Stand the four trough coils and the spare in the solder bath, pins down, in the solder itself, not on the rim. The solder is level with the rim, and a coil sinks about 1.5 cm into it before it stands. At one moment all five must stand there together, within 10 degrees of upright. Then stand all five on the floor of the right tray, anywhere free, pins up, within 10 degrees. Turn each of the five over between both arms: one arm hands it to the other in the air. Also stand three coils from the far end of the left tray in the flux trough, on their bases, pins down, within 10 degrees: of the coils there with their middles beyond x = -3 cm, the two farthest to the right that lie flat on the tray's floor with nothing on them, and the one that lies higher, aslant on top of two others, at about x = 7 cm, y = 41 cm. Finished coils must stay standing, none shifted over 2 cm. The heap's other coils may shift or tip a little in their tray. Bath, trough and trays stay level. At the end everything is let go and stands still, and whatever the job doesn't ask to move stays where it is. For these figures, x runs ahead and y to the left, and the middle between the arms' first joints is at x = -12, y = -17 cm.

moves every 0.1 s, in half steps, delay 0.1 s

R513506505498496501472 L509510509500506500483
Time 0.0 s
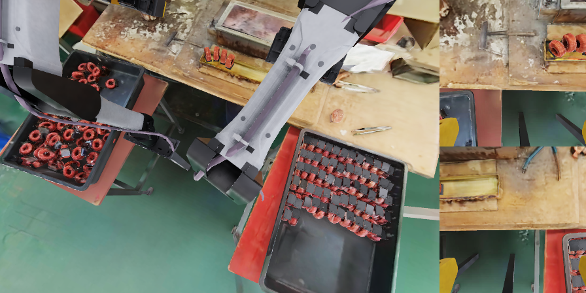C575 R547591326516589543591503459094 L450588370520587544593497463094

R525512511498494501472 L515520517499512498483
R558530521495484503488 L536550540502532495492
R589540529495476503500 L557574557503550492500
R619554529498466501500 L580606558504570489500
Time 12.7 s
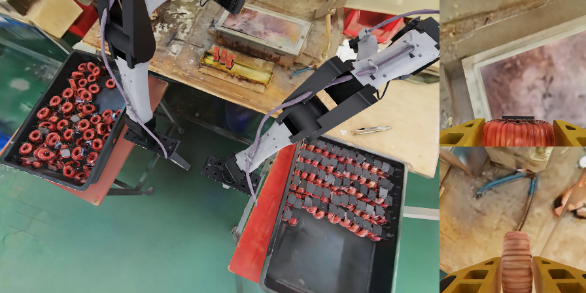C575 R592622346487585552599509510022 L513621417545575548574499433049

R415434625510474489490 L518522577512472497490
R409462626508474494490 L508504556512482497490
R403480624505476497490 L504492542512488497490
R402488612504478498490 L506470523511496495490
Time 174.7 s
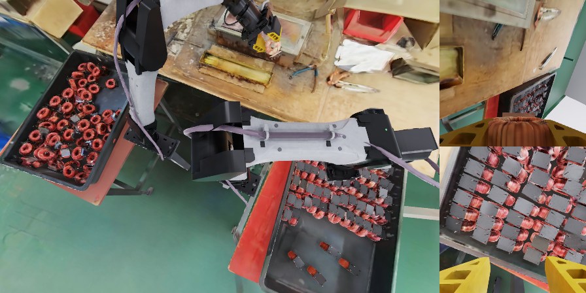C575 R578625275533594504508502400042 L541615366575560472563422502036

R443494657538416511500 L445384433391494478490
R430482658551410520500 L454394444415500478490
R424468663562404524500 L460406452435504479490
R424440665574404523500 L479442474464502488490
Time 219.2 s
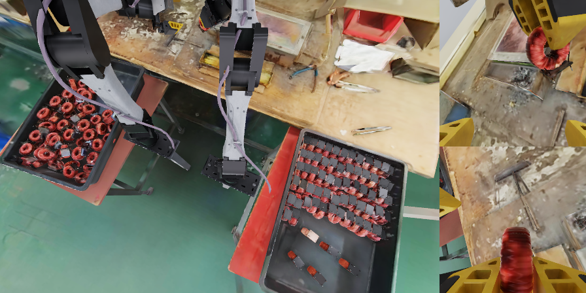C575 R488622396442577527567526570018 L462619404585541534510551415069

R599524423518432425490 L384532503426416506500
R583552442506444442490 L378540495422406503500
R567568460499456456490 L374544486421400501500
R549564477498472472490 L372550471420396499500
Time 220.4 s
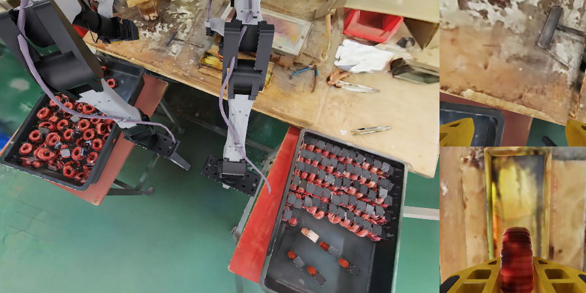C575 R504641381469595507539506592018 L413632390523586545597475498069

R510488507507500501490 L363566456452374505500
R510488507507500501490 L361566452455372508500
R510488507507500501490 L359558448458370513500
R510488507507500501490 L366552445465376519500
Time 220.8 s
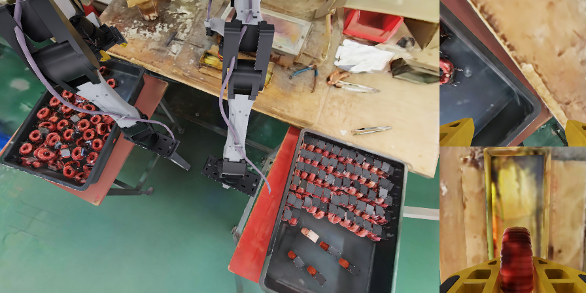C575 R504641381469595507539505592018 L397641384502595531580480556069

R508488503 L371554445469382523500
R505486502 L394570452475406523500
R500486500 L410582462482426524500
R498486501 L437590468484452518500
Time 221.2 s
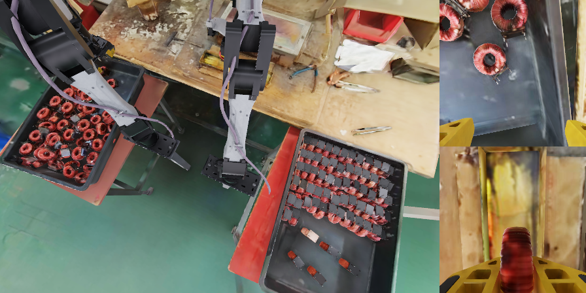C575 R505642382469595508539505592018 L383649380487598516546492588069

R498484501 L459604459483468510500
R497484503 L471596461482480508500
R497482503 L474582463483486506500
R497482503 L477558464484488508500
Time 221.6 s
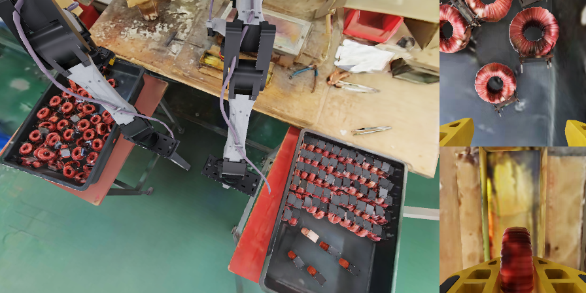C575 R505642382469595508539505592018 L376662381480597513531494595069

R497482503 L479546464485490507500
R497482503 L483534464485490507500
R497482503 L484526466485492507500
R497482503 L485522467485492507500
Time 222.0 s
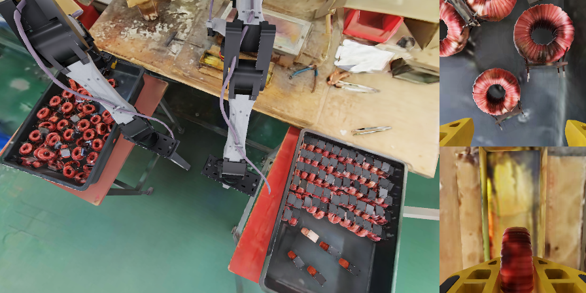C575 R505642382469595508539505592018 L375668380480597512530494595069

R497484503 L485522467485492507500
R499486503 L486522469485492507500
R499490503 L486522469485492507500
R499492503 L486520469486492509500
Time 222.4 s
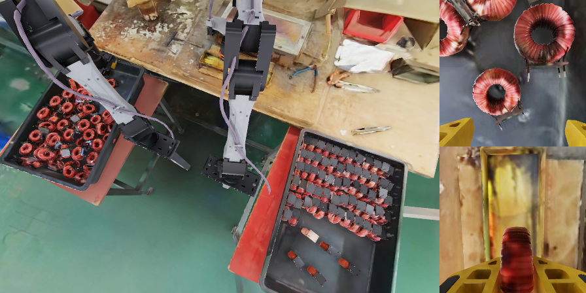C575 R505641382469595509539504592018 L375668380480597512530494595069

R499492503 L486520469486492509500
R499492503 L486520469486492509500
R499490503 L486518469485492507500
R499490503 L486518469485492507500
R499492503 L487516473487492506500
R497492503 L488514475489494505500
R499492503 L488514475489494505500
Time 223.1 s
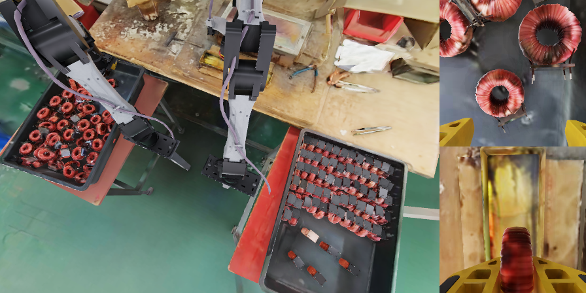C575 R505641382469595509539504592018 L375668379479597510529496596069

R499492503 L488514475489494505500
R499492503 L489514476489494505500
R499492503 L489514476489494505500
R499492503 L489514476489494505500
R499492503 L489514476489494505500
R499494503 L489514476489494505500
R499494503 L492512477491494504500
R499494503 L495508485495496503500
R499494503 L497502493
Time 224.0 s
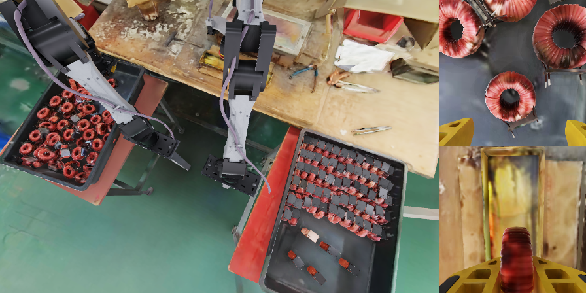C575 R505640382469595509539504592018 L374670377478597506527500596069

R499494503 L498502496
R499494503
R499494503
R499496503
R499496503
R499496503
R499496503
R499496503
R499496503
R501502497 L496512500500498500495
R506506493500502500490 L491526500500496500495
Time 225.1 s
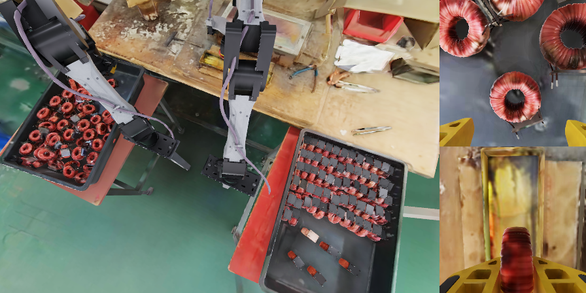C575 R505640382469595509539504592018 L373670376477597506526501596068

R506512489 L489538496498494501500
R507524481 L489544496
R506530484 L492534497
R503528488496504500490 L493526499
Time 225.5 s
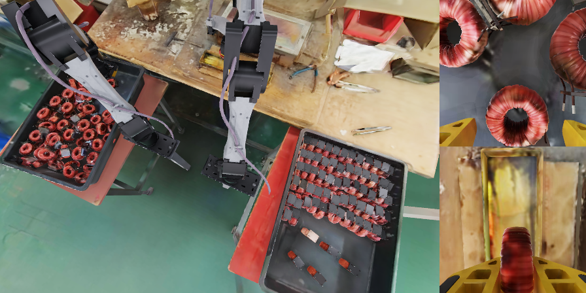C575 R505640381469594512539501592018 L372677376477597505524501597065

R500530491 L496512502
R498530492 L496506502
R496534491494502501490
R492536493494502501490
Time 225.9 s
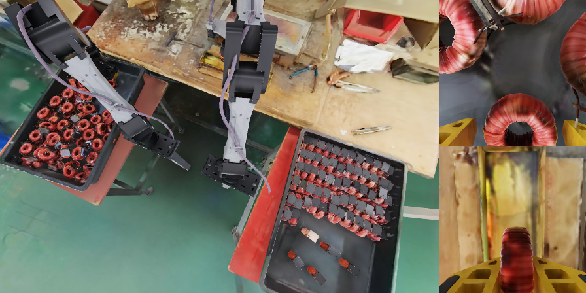C575 R505642381469594513539500592018 L371679376477597504523502597065

R492534493494502501490
R494534492492502502490
R496530491492502502490 L499500503
R496530491492502502490
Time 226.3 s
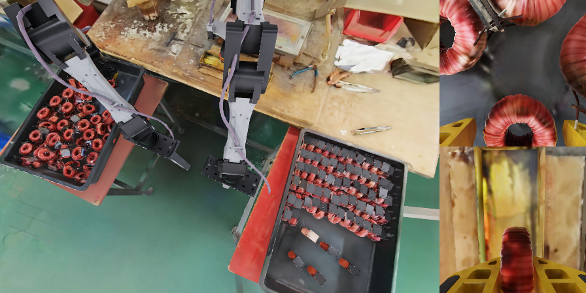C575 R506644382469594513539500592018 L371679376477597504523501597065

R496530491491502500490
R497530488491502500490
R497530488491502500490
R497532488491502500490
R498530490491502500490
R498528490491502500490
R498528490491502500490
R498528490491502500490
R498528490491502500490
R498528490491502500490
R498528490491502500490
R497524493494502501490
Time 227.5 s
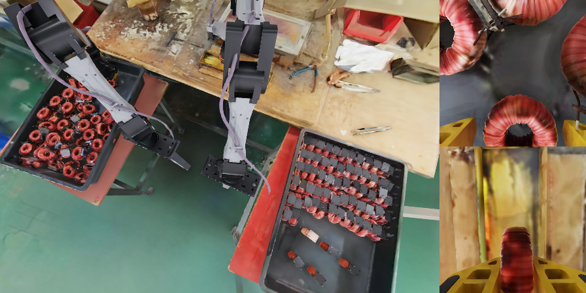C575 R505645381469594513540501592018 L371679376477597504523502597065

R498520496
R497518497
R497514499
R497514499
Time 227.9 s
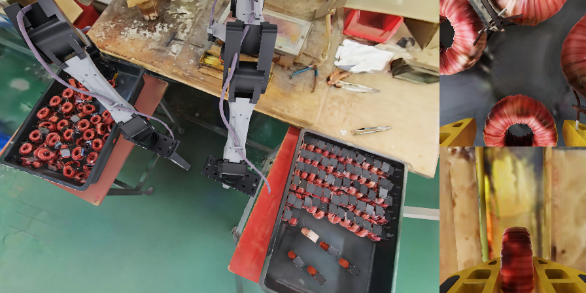C575 R505646381469594512541502591018 L371679376477597504523502597065

R497514499
R497514499
R497514499
R497514499
R497514499
R497514499
R497514499
R499512498
R499512498
R499512498497500499529 L501500502502500499460
R497512499497500499529 L501500502502500499460
R498512496496500500521 L500500500499500498460
R498512496 L502500499499500498460
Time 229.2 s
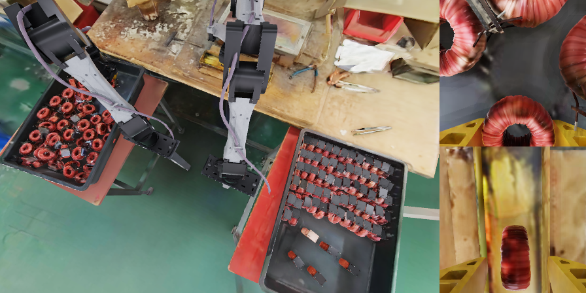C575 R505646381469594512541502591046 L371679376476597504523501597047

R498512496 L501500502502500499460
R498512496
R498512496
R498512496
R502500495
R506486495
R514450498502498499500 L504496498
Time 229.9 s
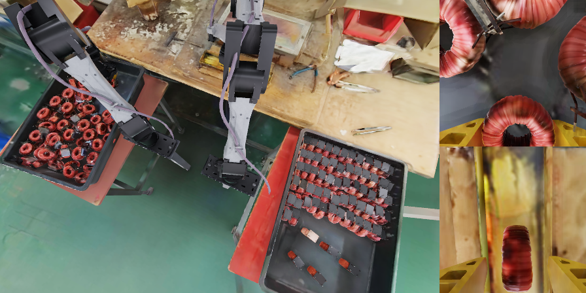C575 R505646381469594512541502591046 L371679376476597504523501597047

R523416507508498498500 L505490497
R522384514517504503500 L510470498
R520364519521510508500 L514448496
R506362526519528522500 L513408500
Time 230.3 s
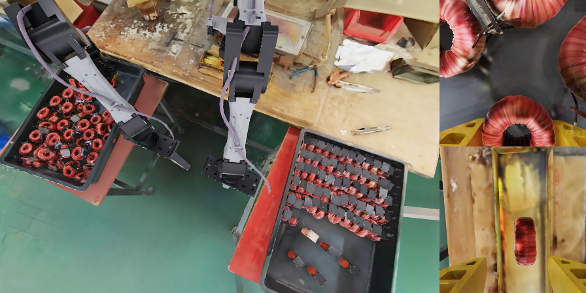C575 R505638379468594508541506591046 L371679376476597504523501597047

R488360536519544537500 L506372513506498504490
R467372542505562559500 L496334529512498508490
R454380543493572576500 L492314535515500508490
R448386544482572585500 L507320534517510508490
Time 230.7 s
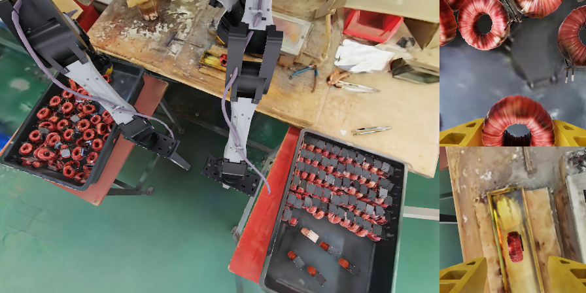C575 R503618384455586523558510581046 L373663373480598499523506597047

R446400540472568592500 L524334533518520505490
R446424540473552579500 L557372542522546501490
R447446533472540568500 L583402554527568496490
R447478529479524545500 L611428563530592493490
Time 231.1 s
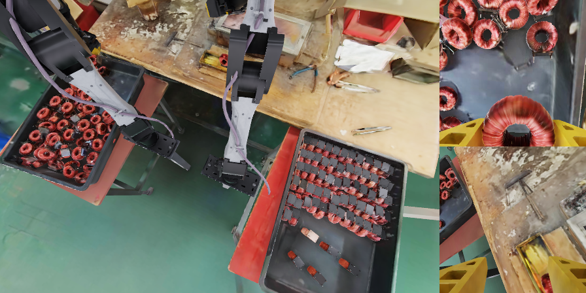C575 R495607390435569533571538559046 L375643377478598505530502595047

R448506522483514530500 L629444564530608493490
R451520508485506516500 L641454556533618496490
R459518501489502510500 L646458545534620497490
R479502499495502504500 L650456534538622502490
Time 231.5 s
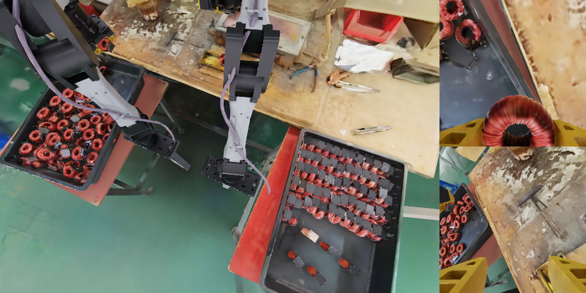C575 R488607396427559535568555548046 L391635387488595528570488570047

R493494499 L653452526542622505490
R499492498 L654448514545620508490
R499490498 L655446507548620509490
R499490498 L652448504552618511490
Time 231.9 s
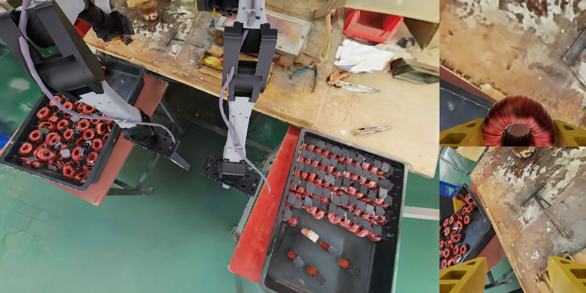C575 R486608396427559534568558546046 L411630393508588547597483517047

R499488498 L652450504554618512490
R499488498 L649456512558616511490
R499488498 L648458520562614511490
R499488498 L647462522566612509490
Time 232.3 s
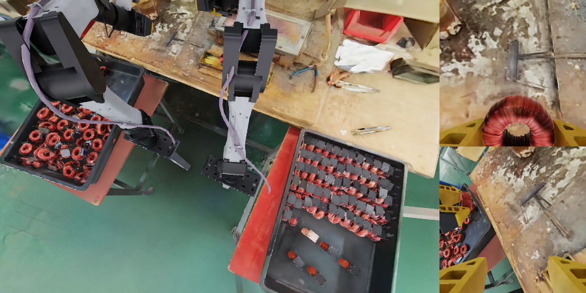C575 R486608396427559534568558545046 L434623398534574558588497452047

R499488498 L649474517564610510490
R500488500 L648486506563606508490
R500488500 L647484498568604508490
R500488500 L635480486566596505490
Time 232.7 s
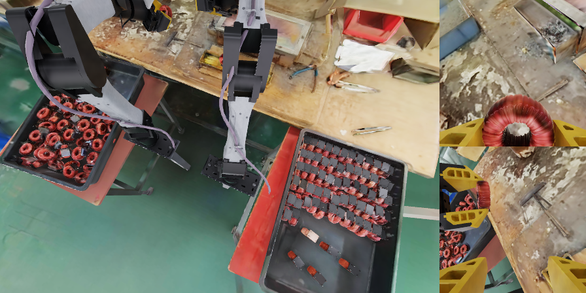C575 R486608396427559534568558546046 L451620405557559558557523421047

R502488499 L623482476563588502490
R502488499 L594480474547568498490
R502488499 L573480473536552497490
R502488499 L547480478522534494490
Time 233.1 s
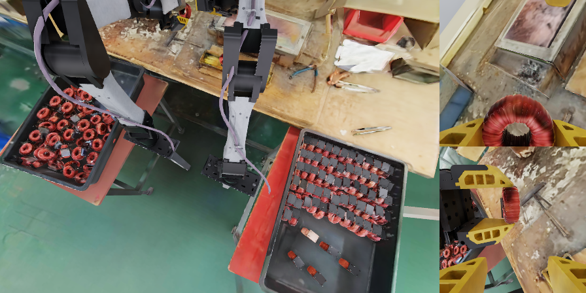C575 R486608396427559534568558546046 L469620406577545545518553417047

R502488499 L531480481515524493490
R502488499 L521482484508518494490
R502488499 L517482485506514493490
R502488499 L516484486504512494490
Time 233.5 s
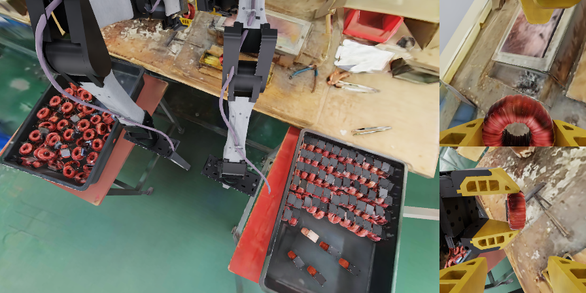C575 R486608396427559534568558546046 L472619405580543542511558419047

R503488501 L516484486501512493490
R503488501 L516484486501512493490
R503488501 L515484484501512493490
R503488501 L513484485501510493490
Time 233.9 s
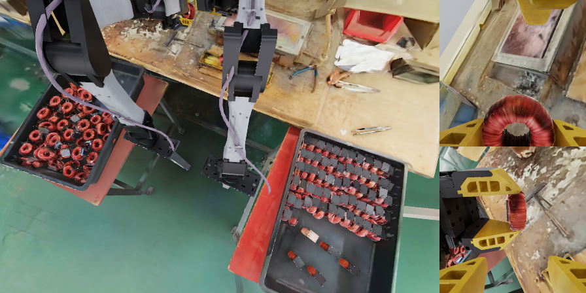C575 R486608396427559534567558546046 L472619405580543542511559420047

R503490501 L513484485501510493490
R502490499 L513484485501510493490
R500492500 L513484485501510493490
R500494500 L513484485501510493490
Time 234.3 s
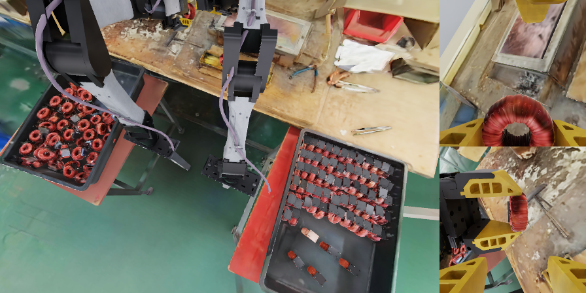C575 R486607396426558534567557547046 L472619405580542542511559420047

R502494499 L513484485501510493490
R502494499 L512486488502508495490
R500496500 L509488491501506497490
R500494500 L506490493
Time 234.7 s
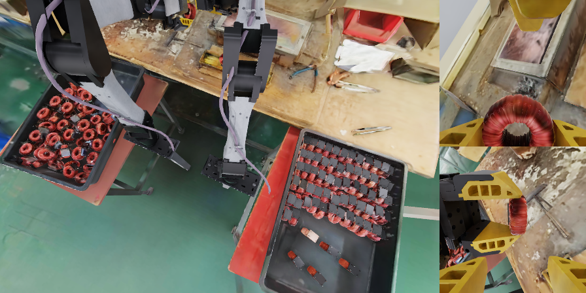C575 R486607396426558534567557547046 L473618404582541539510558419047

R500496500 L505490496
R500496500 L505490497
L505490497
L505490497
L505490497
L505490497
L505490497
L504490498
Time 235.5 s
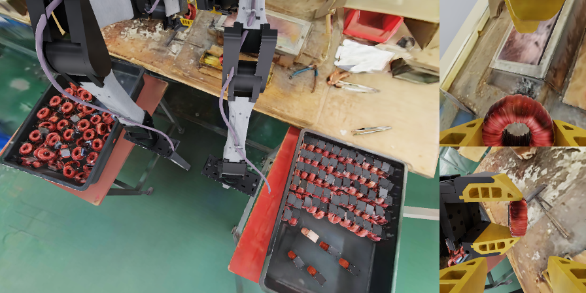C575 R486607396426558534567557547046 L473618404583541539509558419047

L502490499
L500488500
L500488500
R485512509498500501508 L501494502
